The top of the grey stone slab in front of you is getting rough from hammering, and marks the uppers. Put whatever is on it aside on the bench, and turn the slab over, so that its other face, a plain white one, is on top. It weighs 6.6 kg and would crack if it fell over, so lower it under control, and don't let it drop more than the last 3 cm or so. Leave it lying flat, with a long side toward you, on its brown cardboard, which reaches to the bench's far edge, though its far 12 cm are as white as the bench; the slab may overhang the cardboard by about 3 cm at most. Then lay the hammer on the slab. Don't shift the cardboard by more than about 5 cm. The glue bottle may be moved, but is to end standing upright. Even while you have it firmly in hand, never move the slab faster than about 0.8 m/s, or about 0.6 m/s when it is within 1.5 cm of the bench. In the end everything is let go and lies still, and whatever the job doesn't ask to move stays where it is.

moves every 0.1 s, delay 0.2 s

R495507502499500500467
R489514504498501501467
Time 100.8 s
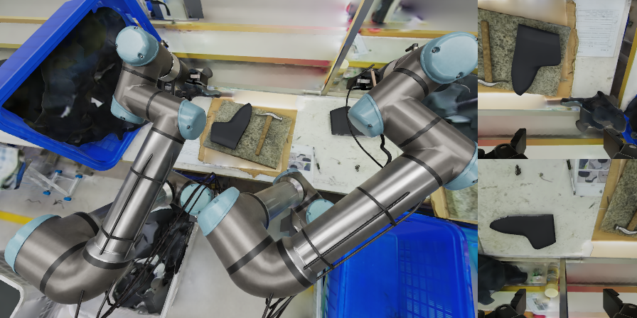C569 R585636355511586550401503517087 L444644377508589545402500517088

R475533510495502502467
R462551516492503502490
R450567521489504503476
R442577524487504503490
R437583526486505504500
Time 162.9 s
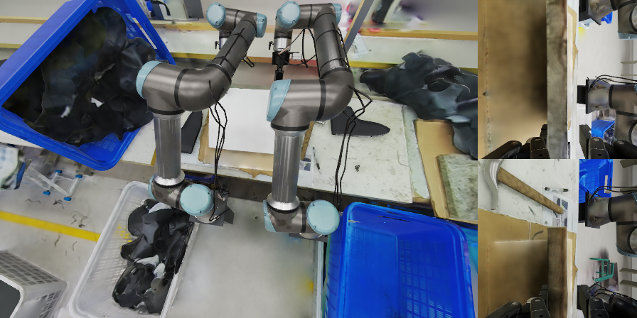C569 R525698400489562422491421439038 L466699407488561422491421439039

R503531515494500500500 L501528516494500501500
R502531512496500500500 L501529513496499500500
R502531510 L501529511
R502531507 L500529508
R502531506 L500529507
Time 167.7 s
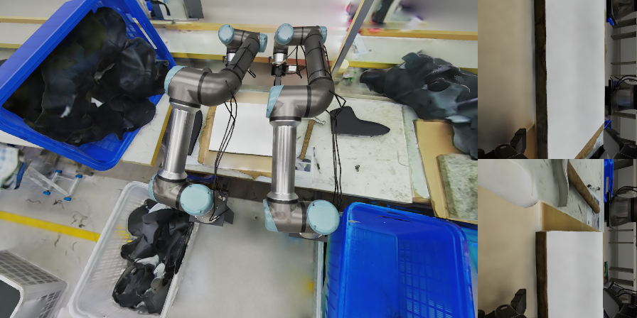C569 R528730416488554417492416447087 L469731423488555417492416446088

R496445460542500495500 L495441466535500496500
R497456449550502493467 L494447451548501494500
R499465442555505491467 L492454441556502493500
R512478443550518487467 L487451438556511491500
R523487447543529485490 L483447438553520491500
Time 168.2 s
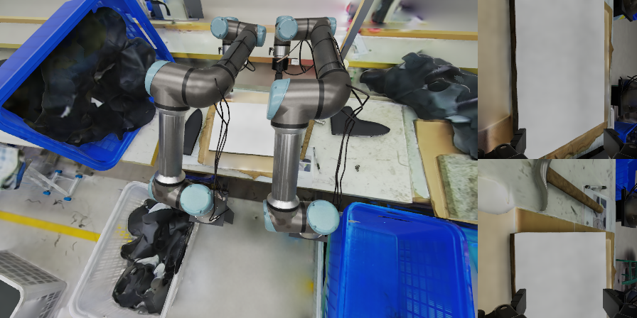C569 R527714409491577437488436424087 L468715417490574434489433426088

R537499457531543485476 L479440445543532493500
R548507466522553486490 L476435452535542496500
R555512473515560487500 L475431458528548499500
R559515477511564488500 L474428462524552501500
R561516479508565489500 L474427464521553502500
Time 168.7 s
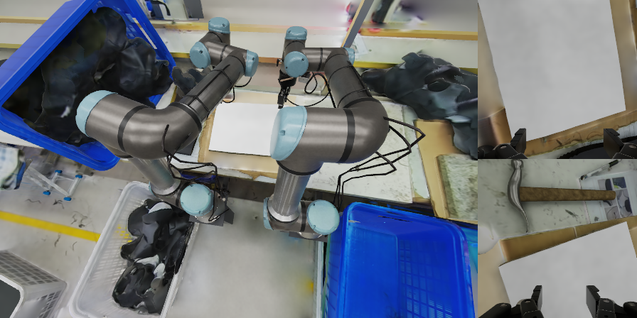C569 R535711394493597475453475415054 L463698401490598481463479409088

R561517480507566490500 L474426465520554503500
R562518481507566490500 L474426465520554503500
R562518481507567490500 L475425466520554504500
R561521482507565490500 L475425466520554504500
R560523482507564490500 L475425466520555504500
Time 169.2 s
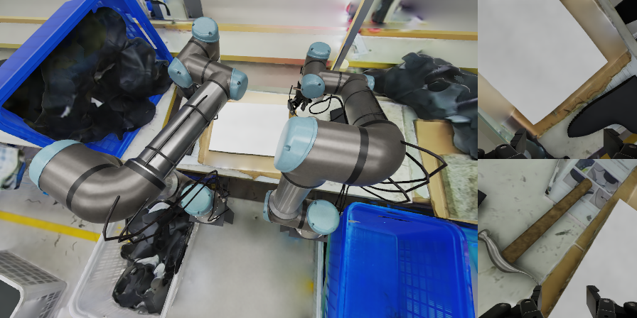C569 R552717387493599489408489462055 L455676391488599512420497440088

R551532485506553492500 L476427466520554504500
R542539487505543493500 L477429467519553504500
R528537491503529496500 L480441472516544503500
R517534495502518497500 L484452477513535502500
R509524497501510499500 L489468484509523502500
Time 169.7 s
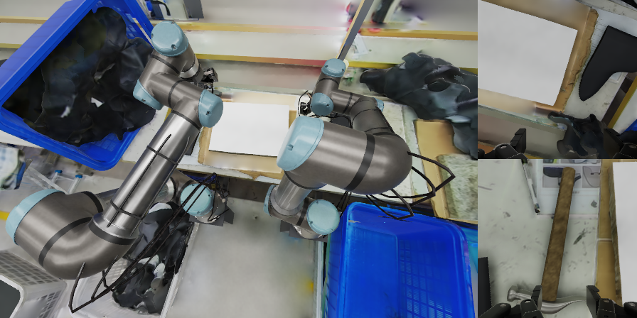C569 R569725381498600498402499521055 L448653381499593536400502492088

R504515499501505499500 L493480490505514501500
R502508500 L496489494503507501500
R501503500 L498494497501504500500
L499497498
L499498499
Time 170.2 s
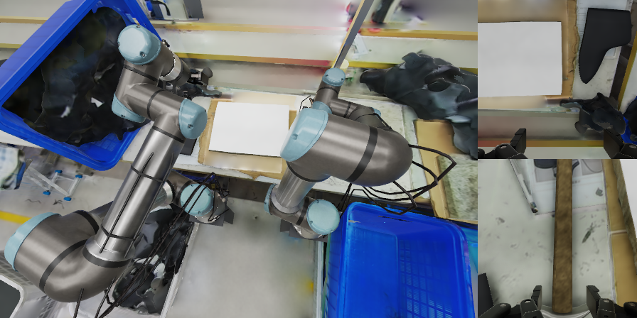C569 R572732380500600499405500532055 L444644377507589544401500516088

hold
hold
hold
hold
hold
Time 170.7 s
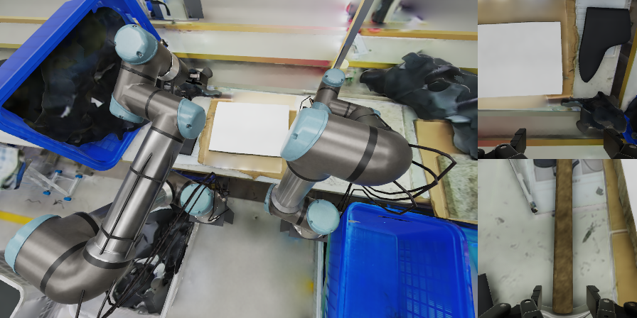C569 R572732380500600499406500533055 L444643376509589544402501518088

hold
R500504500
R500509499
R501520499500502500500
R501530498
R501532498499503500500
R501530497499503500500
R500522498
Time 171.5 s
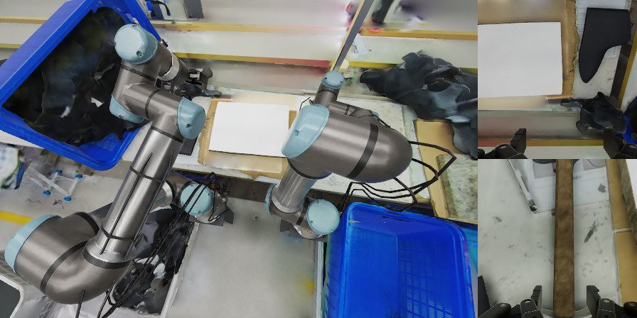C569 R572736380500600499406500534055 L444643376508589544402501517088

R500514498
R500508499500501500460
R500505499500500500460
R500503499500500500460
R500502499
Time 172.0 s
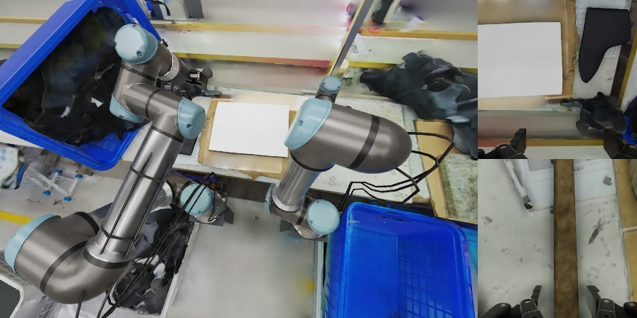C569 R572742380500600499407501536055 L444643376508589544402501517088

R500502500500500501460
R500501500500500501468
R500501500500500501471
R499501499500500500471
R499501499500500500471
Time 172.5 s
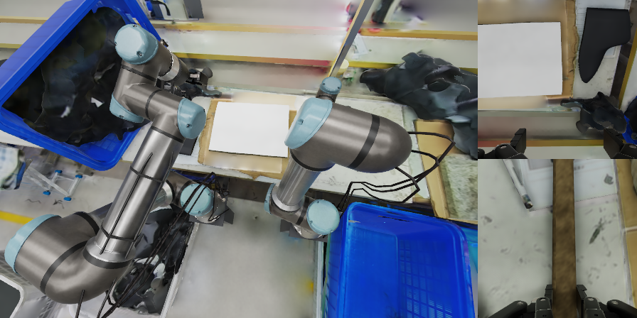C569 R572742380500600499407500536029 L444643376508589544402501518088

hold
hold
hold
hold
hold
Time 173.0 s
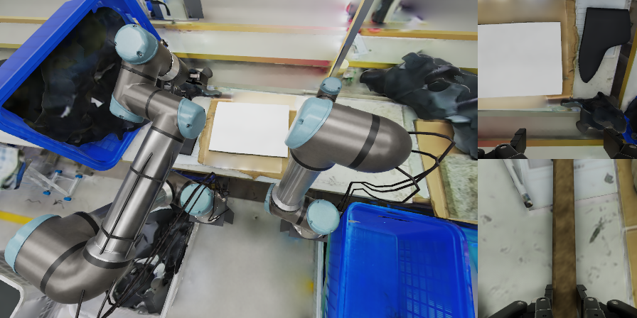C569 R572742380500600500407500536029 L444643376508589544402501518088

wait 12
R499494499
R499489499
R498473499
R497458501
R484452505
R470452507
R446464510
R426475513
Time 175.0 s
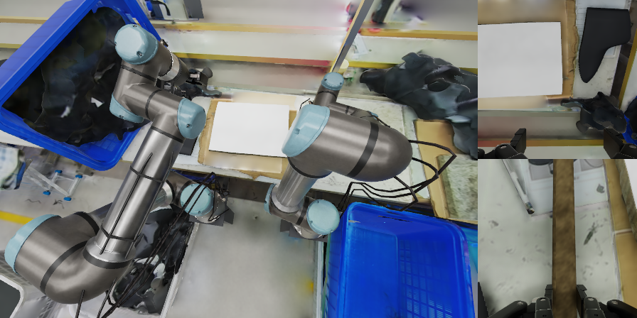C569 R571735380500600499407500536029 L444643376508589544402501518088

R410485515
R401491517
R396495517
R393497517
R392497517
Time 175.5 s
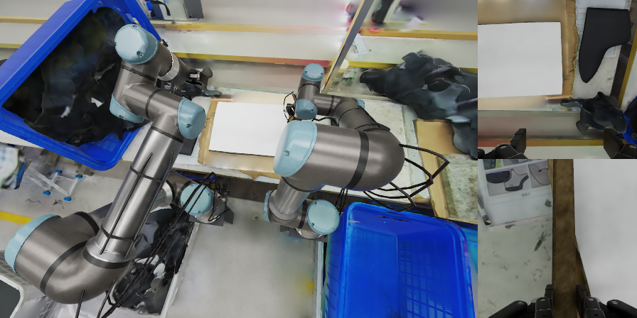C569 R550728384500600499407500536029 L444643376508589544402501518088

R391498517
R394505516
R397513515
R416521512
R434526509
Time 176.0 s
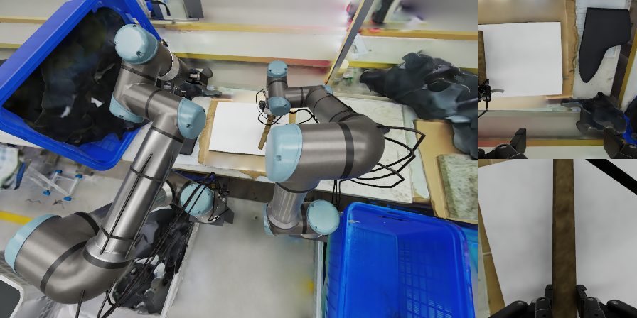C569 R518728390500600499407500536029 L444643376508589544402501518088

R456523507
R473518504
R485511503
R492506502
R496502502
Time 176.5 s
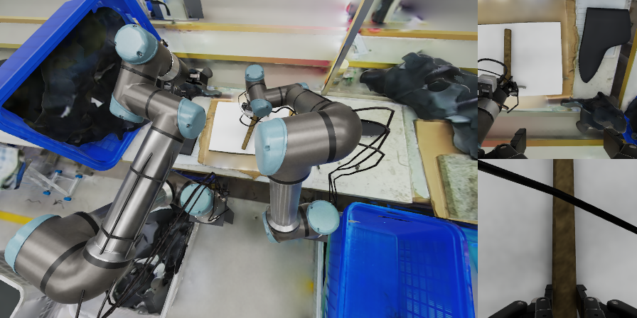C569 R500735393500600499407501536029 L444643376508589544402501518088

R500500500
hold
R500499500
R500494499
R500494499500500500530
R500494499500500500530
R500494500500500500530
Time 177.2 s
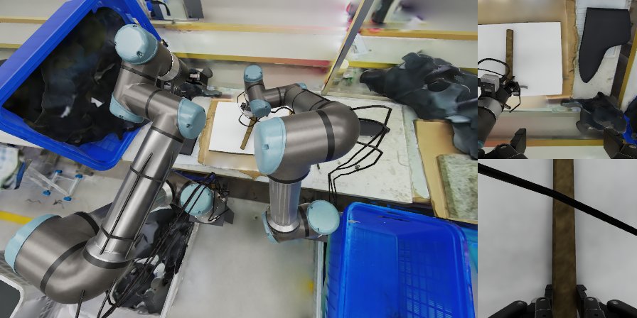C569 R499735394500600499407500536029 L444643376508589544402501518088

R500495501501500500530
R500496501500500500529
R499497502500500500514
R499498501
hold
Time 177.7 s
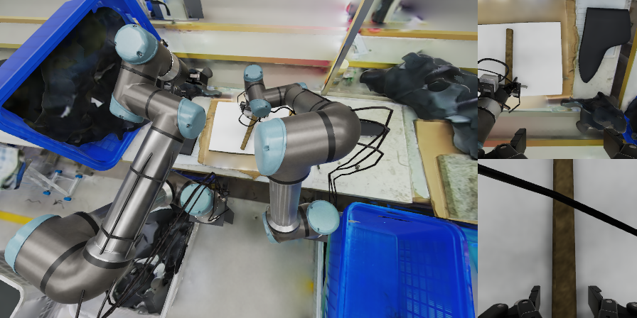C569 R499734393500600499407500536059 L444643376508589544402501518088

hold
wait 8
R501492500
R501484500
R501462500
R500442501
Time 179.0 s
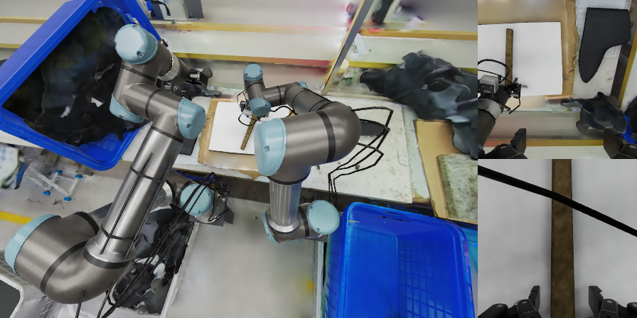C569 R499734394500600499407501536059 L444643376508589544402501518088

R500426501
R500416501
R500425500
R500436500
R500456500
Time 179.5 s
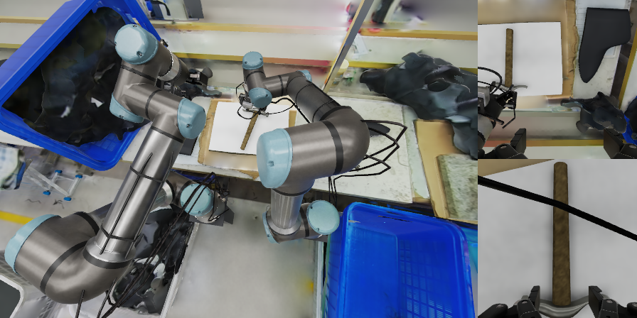C569 R499718394500600499407501536059 L444643376508589544402501518088

R500472500
R500484500
R500491500
R500495500
hold
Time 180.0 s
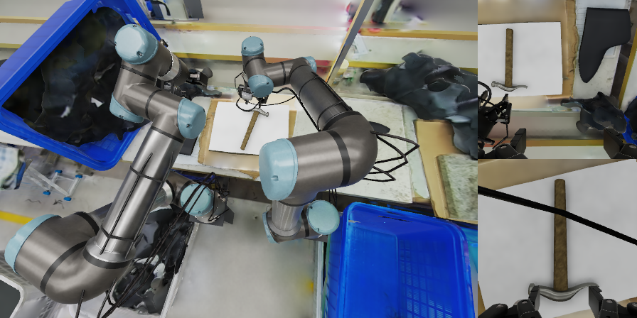C569 R499705394500600499407501536059 L444643376508589544402501518088

hold
R500502500
R500503500
R500503500
R500503500
R501503500
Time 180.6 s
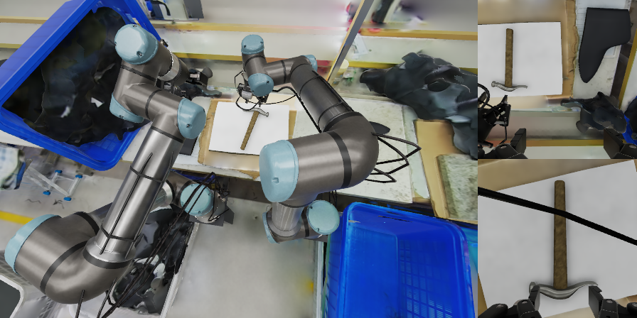C569 R499703394500600499407500536059 L444643376508589544402501518088

R501502500
hold
hold
hold
hold
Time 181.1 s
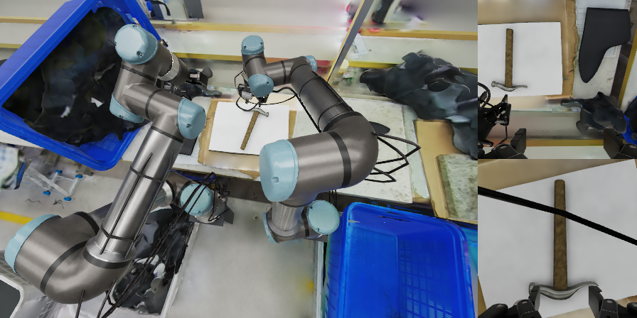C569 R499704394500600499407500536059 L444643376508589544402501518088

hold
hold
hold
hold
hold
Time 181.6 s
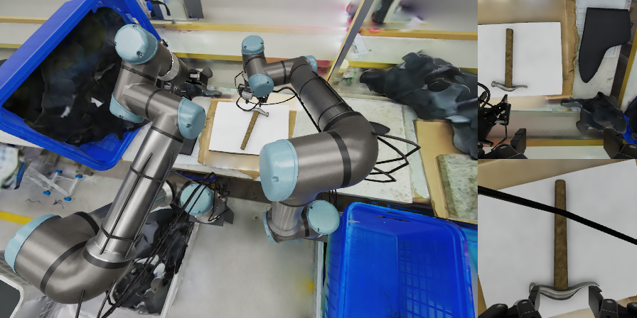C569 R499704394500600499407501536059 L444643376508589544402501518088

hold
hold
hold
hold
hold
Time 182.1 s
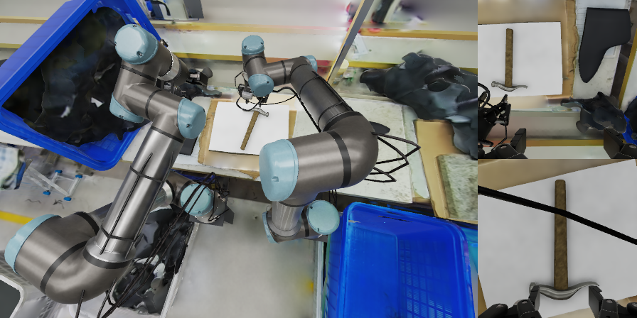C569 R499704394500600499407501536059 L444643376508589544402501518088

done
